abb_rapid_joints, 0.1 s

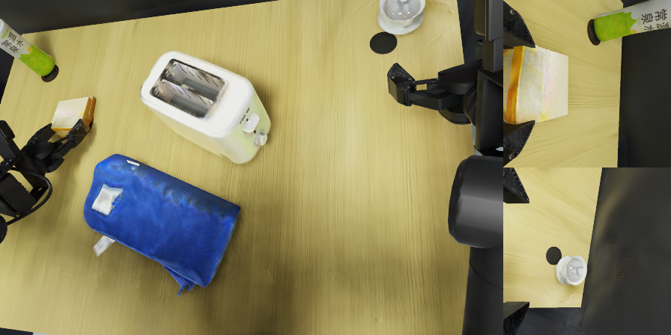R joints 4 -19 -20 -138 -2 77 36, 476 -331 214, 77 21 -60, 25 -97 -2, 108. L joints -53 68 -115 -83 93 -36 17, 481 478 28, 86 8 -50, 9 -100 0, 86. Camera 147 -209 712, 29 26 -92, 8 -96 -25
T_ROB_R: MoveAbsJ [4.1,-19.2,-20.0,-138.1,-2.5,77.5,36.2], vmax, fine, tool0;
T_ROB_R: g_MoveTo 108.0;
T_ROB_L: MoveAbsJ [-52.9,68.4,-115.4,-82.5,92.9,-36.5,17.3], vmax, fine, tool0;
T_ROB_L: g_MoveTo 85.8;

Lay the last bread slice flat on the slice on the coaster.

T_ROB_L: MoveAbsJ [-52.8,68.3,-115.5,-82.5,92.9,-36.6,17.2], vmax, fine, tool0;
T_ROB_L: g_MoveTo 104.3;
